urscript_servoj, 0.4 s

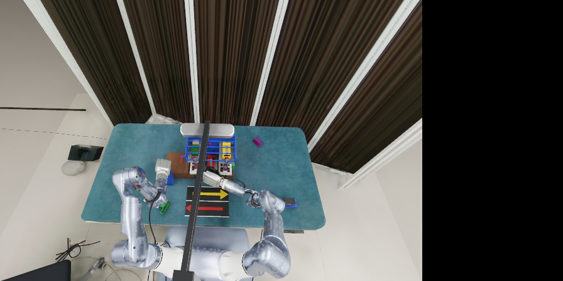R joints 67 -104 -4 -45 -99 60 -55, 499 -9 99, 70 0 -71, 0 100 -1, 27, tips -21 97 107, -39 120 132, -34 77 77, -48 82 64, -65 80 58. L joints -87 -74 12 -108 -11 71 40, 456 250 111, 0 1 -100, 100 2 0, 12, tips -6 103 109, 12 111 144, 13 82 72, 32 78 72, 49 80 66. Camera -93 -35 1273, 56 3 -82, 5 -100 0
servoj([1.1613, -1.8128, -0.0624, -0.7818, -1.7342, 1.0517, -0.9540]) # right
rq_move(189) # right
set_thumb([-0.021, 0.097, 0.107]) # right
set_index([-0.039, 0.120, 0.132]) # right
set_middle([-0.034, 0.077, 0.077]) # right
set_ring([-0.048, 0.082, 0.064]) # right
set_little([-0.065, 0.080, 0.058]) # right
servoj([-1.5186, -1.2926, 0.2050, -1.8809, -0.1902, 1.2454, 0.6905]) # left
rq_move(226) # left
set_thumb([-0.006, 0.103, 0.109]) # left
set_index([0.012, 0.111, 0.144]) # left
set_middle([0.013, 0.082, 0.072]) # left
set_ring([0.032, 0.078, 0.072]) # left
set_little([0.049, 0.080, 0.066]) # left

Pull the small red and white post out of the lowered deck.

servoj([1.1681, -1.8151, -0.0673, -0.7696, -1.7472, 1.0628, -0.9406]) # right
rq_move(202) # right
set_thumb([-0.021, 0.097, 0.106]) # right
set_index([-0.039, 0.119, 0.132]) # right
servoj([-1.5186, -1.2915, 0.2043, -1.8781, -0.1927, 1.2391, 0.6906]) # left
rq_move(255) # left
set_thumb([-0.006, 0.102, 0.109]) # left
set_index([0.012, 0.111, 0.143]) # left
